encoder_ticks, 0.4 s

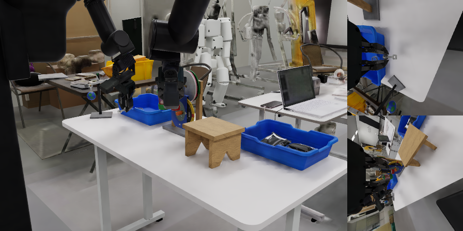R joints -96 -74 146 -125 118 4 14, 348 -165 242, 50 58 -64, -75 66 0, 40. L joints -90 19 -152 -83 -21 9 -44, 447 270 90, 24 35 -90, -21 93 31, 21. Camera -436 -1059 540, 64 71 -30, 75 -67 -1
959,1208,3711,624,3393,2091,2210,40,1028,2263,317,1101,1811,2146,1543,21

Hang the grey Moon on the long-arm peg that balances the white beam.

959,1208,3711,624,3393,2091,2210,40,989,2196,267,1180,1777,1934,1531,0
